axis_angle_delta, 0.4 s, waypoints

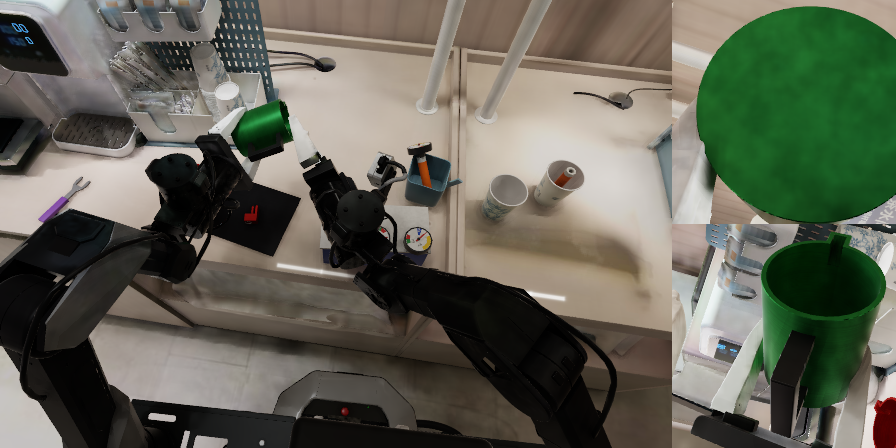R 455 112 275, 89 46 5, 19 -25 -95, 95. L 488 217 242, 96 -28 -8, 17 33 93, 70. Camera 69 30 762, 45 4 -89, 10 -100 0

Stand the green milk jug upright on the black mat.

right position: 0.1 -0.1 0.1; rotation: 0.59 0.04 -0.80 0.3; gripper: 9.5
left position: 0.0 -0.2 0.6; rotation: -0.22 -0.92 -0.32 1.2; gripper: 2.9
